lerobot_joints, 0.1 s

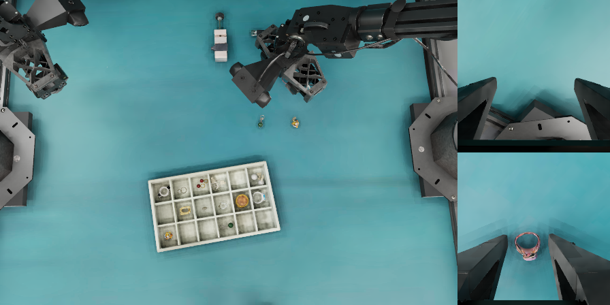R joints -26 18 24 0 49 -62, 155 -131 15, -1 -2 -100, 79 61 -2, 31. L joints 43 -22 49 0 64 7, 139 314 109, -1 1 -100, -81 -59 0, 63. Camera -152 -8 794, 20 0 -98, -2 -100 0
{"right_j1.pos": -25.6, "right_j2.pos": 17.7, "right_j3.pos": 24.0, "right_j4.pos": 0.0, "right_j5.pos": 49.3, "right_j6.pos": -62.4, "right_grip.pos": 49, "left_j1.pos": 42.5, "left_j2.pos": -22.2, "left_j3.pos": 48.8, "left_j4.pos": -0.1, "left_j5.pos": 64.1, "left_j6.pos": 6.8, "left_grip.pos": 99}

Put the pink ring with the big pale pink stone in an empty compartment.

{"right_j1.pos": -25.7, "right_j2.pos": 17.7, "right_j3.pos": 24.4, "right_j4.pos": 0.1, "right_j5.pos": 48.6, "right_j6.pos": -62.1, "right_grip.pos": 51, "left_j1.pos": 42.5, "left_j2.pos": -22.2, "left_j3.pos": 48.8, "left_j4.pos": -0.1, "left_j5.pos": 64.1, "left_j6.pos": 6.8, "left_grip.pos": 99}
